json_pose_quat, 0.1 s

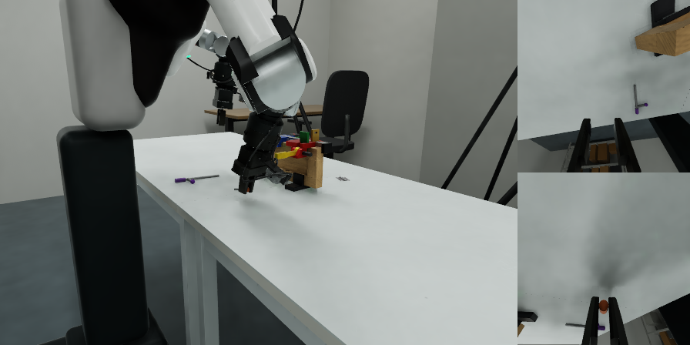R 176 -51 36, -7 16 -98, -94 -35 1, 12. L 277 314 171, 5 -3 -100, -24 -97 2, 27. Camera -296 -916 328, 49 83 -25, 86 -51 0
{"right": {"position": [0.176, -0.051, 0.036], "rotation": [0.046, -0.818, 0.568, 0.075], "gripper": 0.012}, "left": {"position": [0.277, 0.314, 0.171], "rotation": [0.014, 0.992, -0.120, 0.026], "gripper": 0.027}}

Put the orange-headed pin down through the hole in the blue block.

{"right": {"position": [0.178, -0.051, 0.049], "rotation": [0.048, -0.819, 0.568, 0.073], "gripper": 0.001}, "left": {"position": [0.276, 0.314, 0.171], "rotation": [0.013, 0.992, -0.121, 0.026], "gripper": 0.026}}
